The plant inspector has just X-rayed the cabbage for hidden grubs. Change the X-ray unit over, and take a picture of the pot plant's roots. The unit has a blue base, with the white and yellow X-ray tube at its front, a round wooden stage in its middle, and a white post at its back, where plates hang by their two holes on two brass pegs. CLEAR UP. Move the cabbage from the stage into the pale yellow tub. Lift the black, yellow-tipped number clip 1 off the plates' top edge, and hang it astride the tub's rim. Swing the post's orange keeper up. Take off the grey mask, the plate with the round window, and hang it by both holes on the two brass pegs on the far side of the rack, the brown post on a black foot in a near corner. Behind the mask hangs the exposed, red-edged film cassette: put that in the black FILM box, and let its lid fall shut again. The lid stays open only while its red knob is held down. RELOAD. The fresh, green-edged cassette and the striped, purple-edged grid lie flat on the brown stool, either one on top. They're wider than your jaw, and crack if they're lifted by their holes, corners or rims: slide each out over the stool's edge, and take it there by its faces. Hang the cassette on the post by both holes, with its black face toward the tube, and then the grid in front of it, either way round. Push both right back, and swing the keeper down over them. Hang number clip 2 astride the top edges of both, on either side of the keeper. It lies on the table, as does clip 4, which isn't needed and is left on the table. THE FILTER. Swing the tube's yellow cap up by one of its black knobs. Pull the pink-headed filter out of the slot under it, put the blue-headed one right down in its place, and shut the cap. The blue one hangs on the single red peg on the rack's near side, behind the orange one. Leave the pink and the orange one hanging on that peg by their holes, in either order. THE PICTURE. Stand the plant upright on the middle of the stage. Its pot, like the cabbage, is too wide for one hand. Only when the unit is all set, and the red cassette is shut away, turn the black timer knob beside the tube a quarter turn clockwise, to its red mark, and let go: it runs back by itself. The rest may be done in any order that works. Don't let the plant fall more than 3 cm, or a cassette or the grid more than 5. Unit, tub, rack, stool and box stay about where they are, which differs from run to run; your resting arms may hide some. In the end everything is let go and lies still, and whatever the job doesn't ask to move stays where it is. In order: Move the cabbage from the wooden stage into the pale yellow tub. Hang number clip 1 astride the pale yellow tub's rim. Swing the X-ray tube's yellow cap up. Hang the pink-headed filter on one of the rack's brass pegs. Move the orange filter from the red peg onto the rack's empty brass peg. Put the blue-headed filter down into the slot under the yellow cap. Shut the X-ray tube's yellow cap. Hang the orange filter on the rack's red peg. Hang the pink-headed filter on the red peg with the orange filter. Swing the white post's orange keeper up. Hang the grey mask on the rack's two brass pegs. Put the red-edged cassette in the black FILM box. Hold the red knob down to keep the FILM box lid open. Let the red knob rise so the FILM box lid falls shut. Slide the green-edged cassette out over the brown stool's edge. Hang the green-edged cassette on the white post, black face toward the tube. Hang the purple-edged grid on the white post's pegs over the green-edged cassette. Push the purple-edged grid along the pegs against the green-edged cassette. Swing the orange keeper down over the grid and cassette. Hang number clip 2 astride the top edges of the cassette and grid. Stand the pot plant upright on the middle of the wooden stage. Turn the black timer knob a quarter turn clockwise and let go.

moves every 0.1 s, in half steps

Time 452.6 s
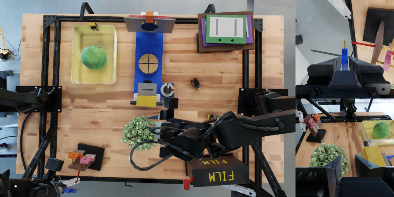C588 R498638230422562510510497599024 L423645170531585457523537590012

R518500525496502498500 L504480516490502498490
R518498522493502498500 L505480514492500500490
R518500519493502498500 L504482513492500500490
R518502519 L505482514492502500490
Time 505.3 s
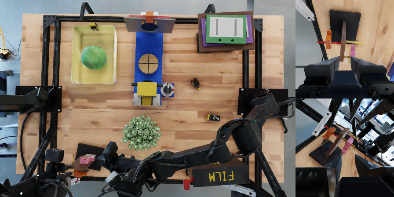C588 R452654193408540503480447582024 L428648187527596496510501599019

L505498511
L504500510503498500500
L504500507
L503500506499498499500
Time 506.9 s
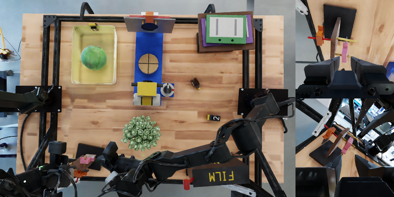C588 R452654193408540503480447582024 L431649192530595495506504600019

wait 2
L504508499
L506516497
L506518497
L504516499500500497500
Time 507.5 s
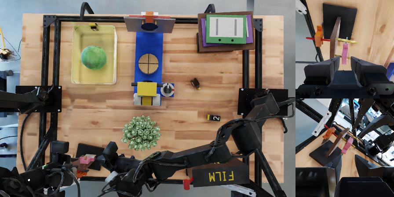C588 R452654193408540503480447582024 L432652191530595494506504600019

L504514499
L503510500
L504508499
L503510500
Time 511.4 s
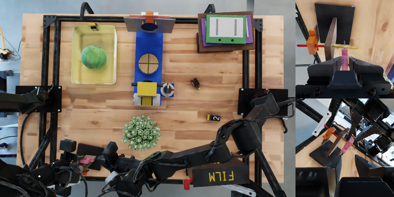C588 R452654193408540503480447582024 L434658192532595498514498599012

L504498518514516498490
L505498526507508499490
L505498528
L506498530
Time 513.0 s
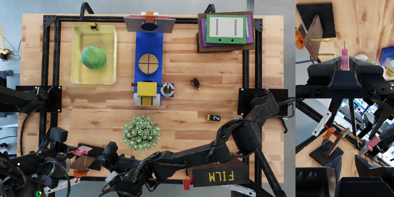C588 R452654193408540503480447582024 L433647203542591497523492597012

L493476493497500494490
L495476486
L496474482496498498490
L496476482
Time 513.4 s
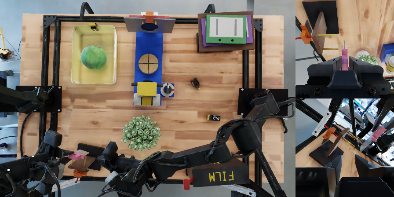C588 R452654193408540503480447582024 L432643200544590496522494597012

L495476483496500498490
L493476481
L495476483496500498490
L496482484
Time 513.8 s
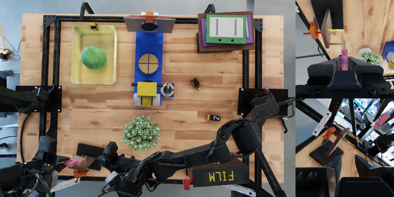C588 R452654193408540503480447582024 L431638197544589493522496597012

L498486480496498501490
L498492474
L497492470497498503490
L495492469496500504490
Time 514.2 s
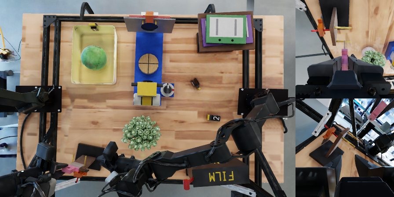C588 R452654193408540503480447582024 L430636192543590492522498598012

L497490470
L497492470497498503490
L497492470497498503490
L498494477
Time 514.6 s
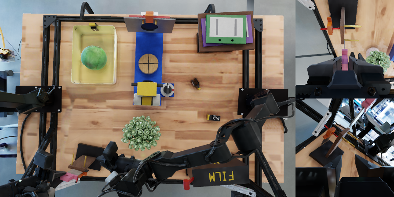C588 R452654193408540503480447582024 L429635186542590491521500598012

L496500476497498503490
L498506474497498506490
L497510470497498506490
L497508470
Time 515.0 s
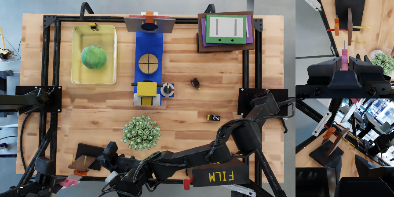C588 R452654193408540503480447582024 L429637181539592490520502598012

L498508472498500504490
L497508470
L498508472498498504490
L496508476
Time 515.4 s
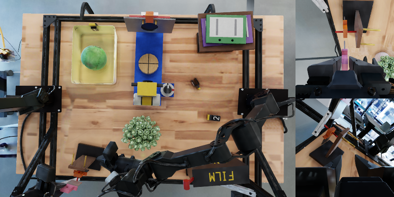C588 R452654193408540503480447582024 L428638175537592490519503598012

L498512480498498504490
L496518479
L495520477498500504490
L496522479
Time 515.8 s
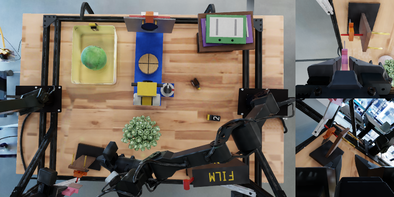C588 R452654193408540503480447582024 L427642171535593489519504598012

L496522479498500504490
L498520480
L496520479498498504490
L496518482
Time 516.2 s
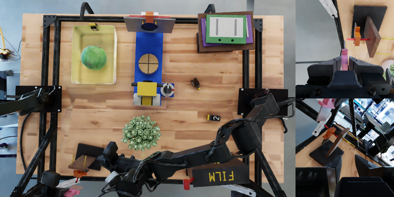C588 R452654193408540503480447582024 L426646168532594489518505598012

L495520486
L495524489
L496526490499502501490
L497526491
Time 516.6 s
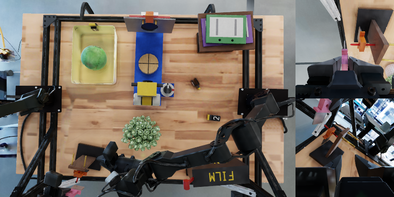C588 R452654193408540503480447582024 L425651165532594488518506598012

L497524491
L496522493
L496520493500500503490
L497518494
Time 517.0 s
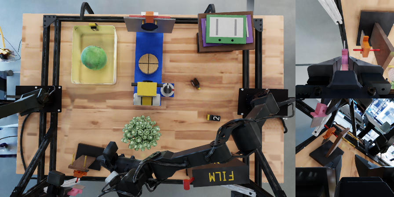C588 R452654193408540503480447582024 L424655164531594488519506598012

L499510496
L500510500
L499512501
L497514500
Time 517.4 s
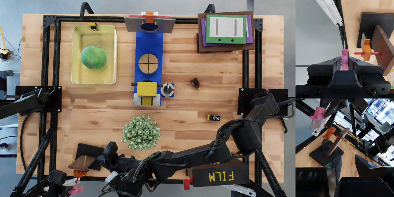C588 R452654193408540503480447582024 L424658164530595488519506598012

L497512500
L499510499
L499510499
L499508499
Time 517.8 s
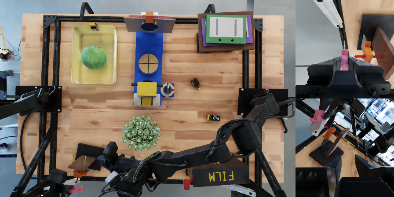C588 R452654193408540503480447582024 L424660163530595488519506598012

L497508500
L497508500
L497508500
L499508501
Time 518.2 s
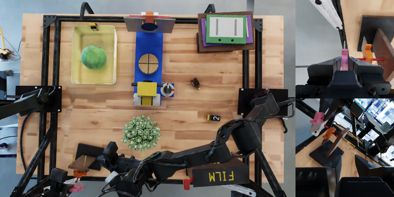C588 R452654193408540503480447582024 L423661164530595488519506598012

L499508501
L500506500
L500506500
L499508501
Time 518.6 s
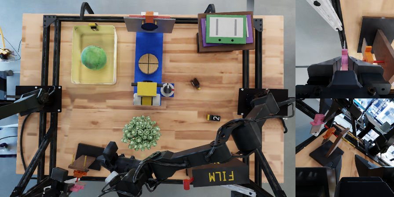C588 R452654193408540503480447582024 L423663164530595488519506598012

L499508501499502501490
L500506500
hold
hold
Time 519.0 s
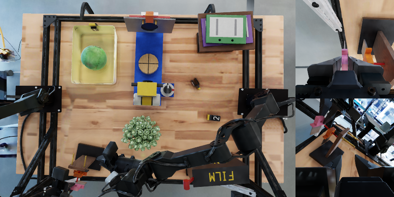C588 R452654193408540503480447582024 L423664164529595487519507598012

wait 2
L500502506503500503490
L501502513507500504490
L501500510
L501500510
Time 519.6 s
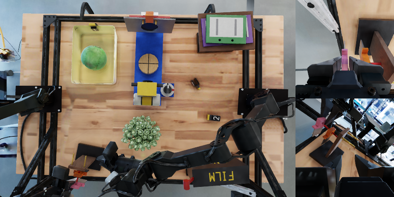C588 R452654193408540503480447582024 L423664166528596490519504598012

L501500510
L503500511
L503500509
L503500509
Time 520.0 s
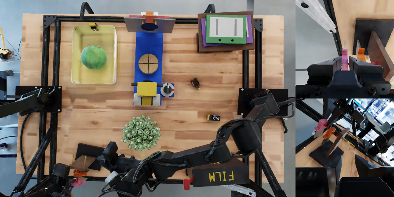C588 R452654193408540503480447582024 L423664168528596490519504598012

L503500509
L501498507
L501500507
L503500509
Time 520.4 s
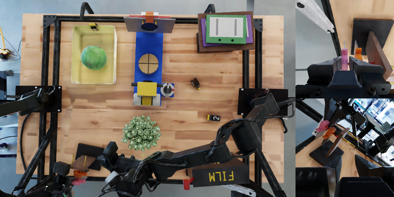C588 R452654193408540503480447582024 L424664169528596490519504598012

L500500506
L501500507
L501502507
L501500507
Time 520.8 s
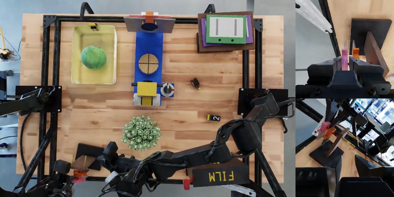C588 R452654193408540503480447582024 L424664170528596490519504598012

L500500508
L501500507
L503500506
hold
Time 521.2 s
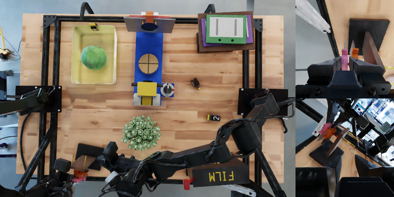C588 R452654193408540503480447582024 L424664171528596490519505598012

hold
hold
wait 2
R504494510499502499500 L500500500500500500514
R505486520496504498500 L500500500500500500507
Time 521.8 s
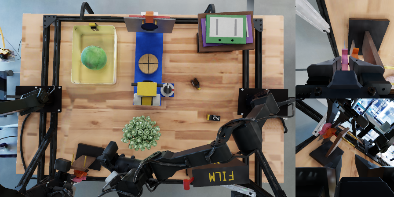C588 R452653194409540503480447583024 L424664172528596490519505598017

R506484527496506498500 L500500500500500500505
R505484528496506498500
R504490516
R504492518497504500495 L499494501
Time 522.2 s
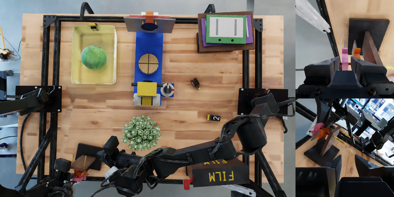C588 R453650198409541506482450585023 L424664172527596490519505598019

R505490523496504498495 L496490501
R506490527496504498500 L496486501
R506488527496504498500 L497486500
R506488527496504498500 L497484500
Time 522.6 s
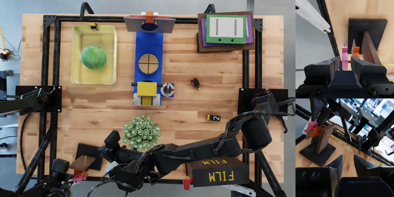C588 R454648204410542508485452586020 L423662172527596490520504598019

R506486527496504498500 L496486501
R506488527496504498500 L497486503
R506488524496504498500 L499486501
R507492521497504497500 L497488500
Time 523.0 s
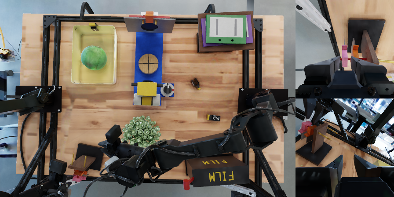C588 R455646209410543509487454588020 L423659172527596490520504598019

R505492523 L500492500
R505494520497504500500 L499494501
R505496517 L499494501
R504494516 L499494501
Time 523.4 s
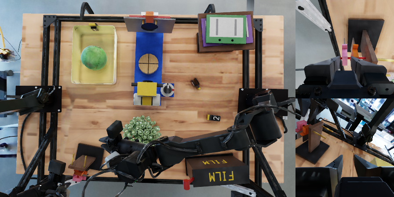C588 R456644212411544510489456589020 L422658172527596490520504598019

R504496513499502499500 L500494500
R504496513 L500496500
R504496513499502499500
R504496510 L500496500
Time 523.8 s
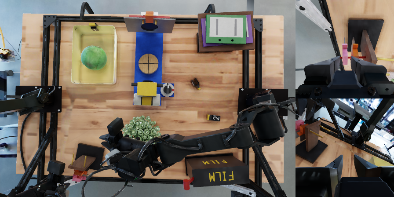C588 R457643214411544511489456589020 L422657172527596490520504598019

R501496510497502500500 L501496501
R503496509 L500496500
R503498509 L500496500
R501498507
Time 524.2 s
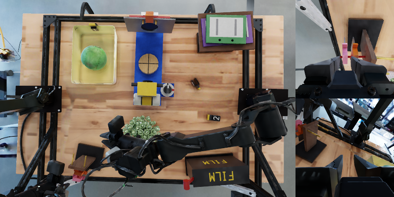C588 R457643216411545512490457590020 L422657172527596490520505598019

R501496507499502499500 L500498500
R503498509 L500498500
R503496506 L499498501
R501496507 L500496500
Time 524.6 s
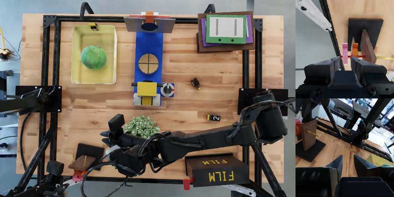C588 R458642217412545512491458590020 L422656172527596490520505598019

R503496509499502501500
R503496509 L500498500
R501498507 L500496500
R501500504
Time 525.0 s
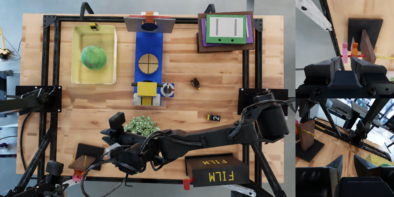C588 R458642219412545513492458590020 L422656172527596490520505598019

hold
hold
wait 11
R508490528496504498495
R517488556492508497495
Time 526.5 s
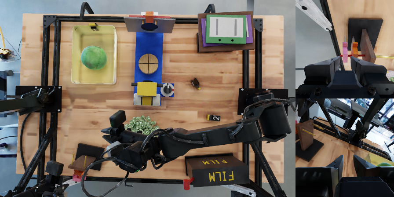C588 R459641222412546513493460591017 L422656172527596490520505598019

R521482574492512497500
R516490549494508497500
R516490546494506497500
R521490557493508498500
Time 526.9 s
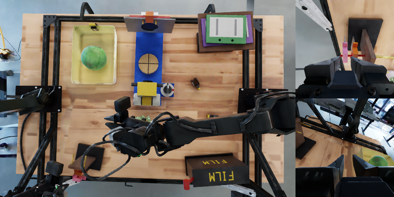C588 R463638233414548516497465593015 L422656172527596490520505598019

R525488573492510500500
R517492550494506500500
R519494546493506498495
R524492557493508498495
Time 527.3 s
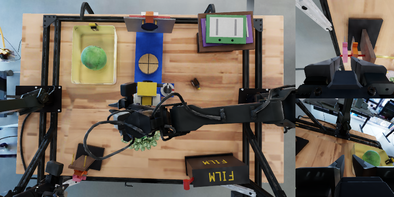C588 R467636244415549518502469595013 L422656172527596490520505598019

R529492571493510498500
R520496550496506498500
R520496544493506498500
R527498554493508498500
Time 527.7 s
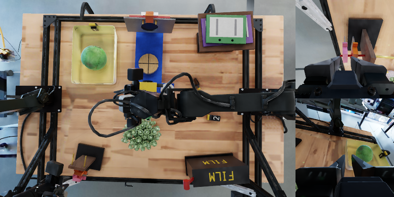C588 R472635255416551520507473596011 L422656172528596490520505598019

R534496570492510500500
R523496547494506500500
R523496544494506500500
R528498553492508500500
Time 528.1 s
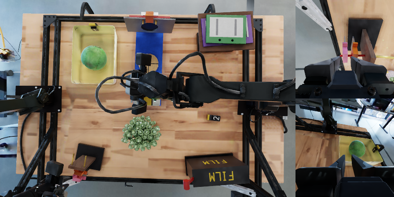C588 R477634266417552522512478597011 L422656172528596490520505598019

R536498567492510500500
R524498549494506500500
R526500545494506500500
R531500553493506501500
